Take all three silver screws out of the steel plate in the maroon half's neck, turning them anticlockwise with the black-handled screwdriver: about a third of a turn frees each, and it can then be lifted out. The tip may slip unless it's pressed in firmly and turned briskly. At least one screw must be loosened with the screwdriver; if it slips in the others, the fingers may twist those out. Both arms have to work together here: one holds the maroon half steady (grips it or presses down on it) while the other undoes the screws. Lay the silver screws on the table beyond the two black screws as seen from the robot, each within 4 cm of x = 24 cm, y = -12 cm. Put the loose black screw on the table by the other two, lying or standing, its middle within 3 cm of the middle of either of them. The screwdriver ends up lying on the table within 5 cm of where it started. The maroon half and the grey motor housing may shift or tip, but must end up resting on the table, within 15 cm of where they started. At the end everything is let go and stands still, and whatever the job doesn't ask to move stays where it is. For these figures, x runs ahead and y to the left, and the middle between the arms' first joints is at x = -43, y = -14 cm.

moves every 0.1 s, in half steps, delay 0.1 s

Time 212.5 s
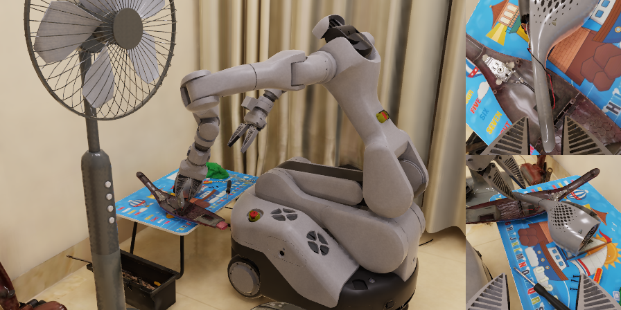C520 R497671742446574461441499580079e625590778 L448700682467591524595532508039e469566600

L498506510485478499500
L496512509487484499500
L495516506492492498500
L495516506
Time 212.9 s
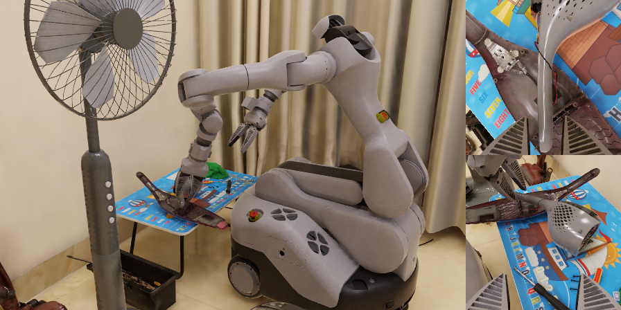C520 R497671742446574461441499580079e625590778 L447702683466594509593532519039e467568614

L496516503
L496512503
L496512503
L496512503
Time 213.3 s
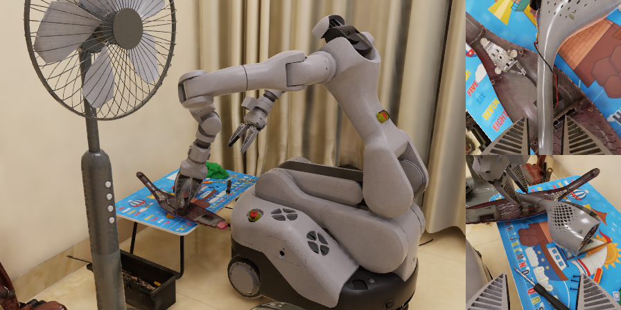C520 R497671742446574461441499580079e625590778 L446704683466594508593532519039e466569617

L497512501
L498512499
L498508499500500500461
L500504500500500500461
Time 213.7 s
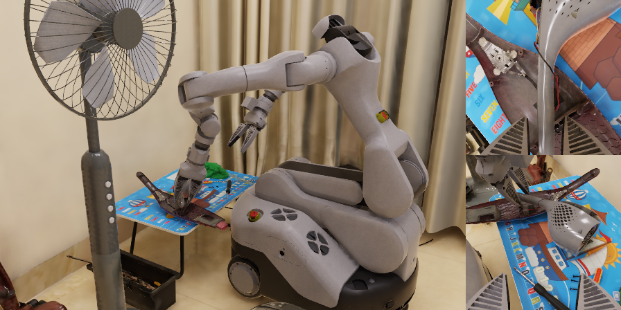C520 R497671742446574461441499580079e625590778 L445705684466594509593532519030e467570617

L502502501500500500480
L502502501500500500483
L501502498500500500483
L501502498500500500483
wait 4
L504492502496498500490
L505484503491498500490
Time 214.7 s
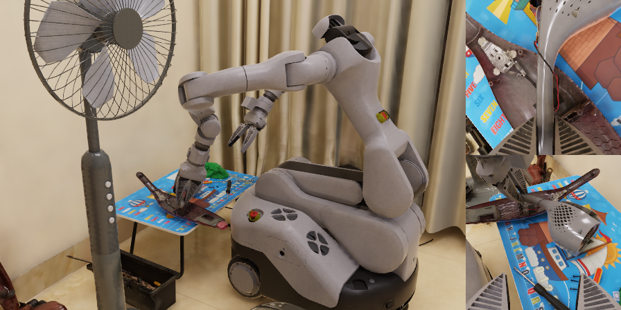C520 R497671742446574461441499580079e625590778 L446706684466594508593532519018e467570618

L514476504490494502490
L521474503490490502490
L531480505493484501490
L537484506495480502490e505466555
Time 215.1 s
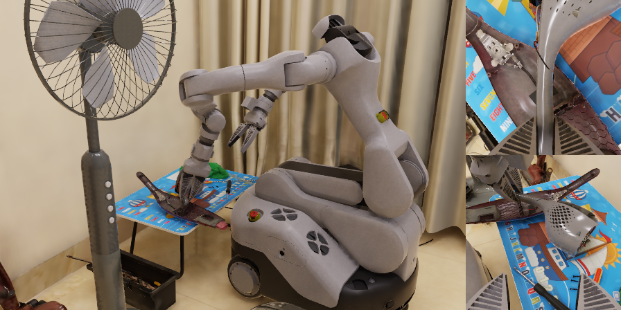C520 R497671742446574461441499580079e625590778 L451702683466594498591534524018e467568626

L542490504499478502490e511438571
L536484512503476504490
L533480524506476505490
L535488521506476505490e526446572
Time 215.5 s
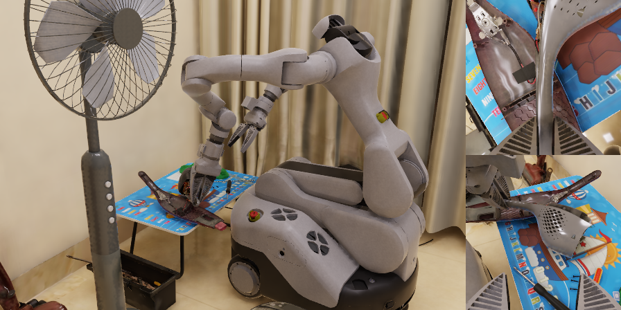C520 R497671742446574461441499580079e625590778 L461703680468594491587533537016e469561636

L537492520506476505490e528456568
L538494522506478505490
L538500518506480505490
L538508509506480505490e522490543
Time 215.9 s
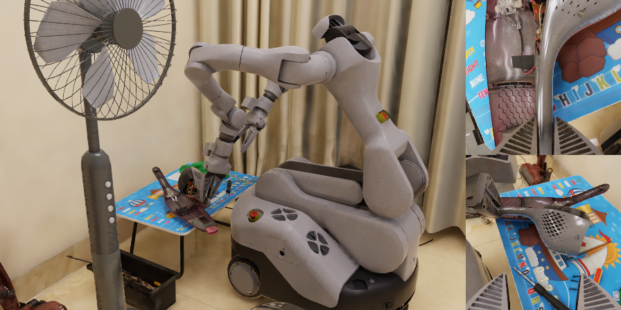C520 R497671742446574461441499580079e625590778 L470703683468594489578533553016e473555647

L523506507505488504490e523484540
L518506508505492503490
L520508509507490503490
L522510506507490503490e518496528
